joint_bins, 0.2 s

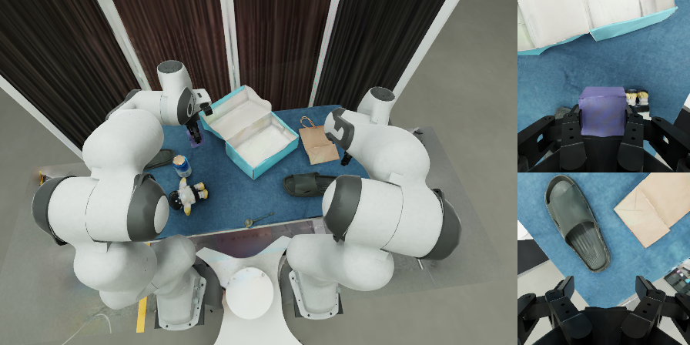R joints -11 -13 -11 -146 -1 132 -125, 398 -413 218, -1 3 -100, 85 -53 -2, 78. L joints 28 -5 -37 -129 -4 125 16, 501 167 264, 0 0 -100, -92 -39 0, 43. Camera -137 -40 1133, 47 -3 -88, -7 -100 -1

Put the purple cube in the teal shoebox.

122 119 130 129 121 121 146 255 124 133 123 132 132 128 115 8
